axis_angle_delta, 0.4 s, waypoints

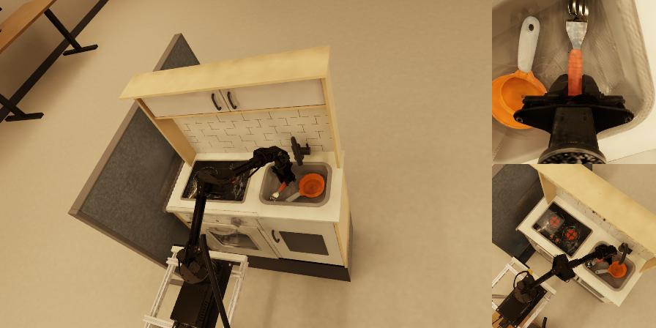R 383 -175 -23, -4 0 -100, 37 93 -1, 20. Camera -175 -510 890, 51 42 -75, 27 -91 -32

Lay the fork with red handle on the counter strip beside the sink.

position: 0.5 3.6 7.0; rotation: -0.09 -0.24 0.97 12.1; gripper: 0.0
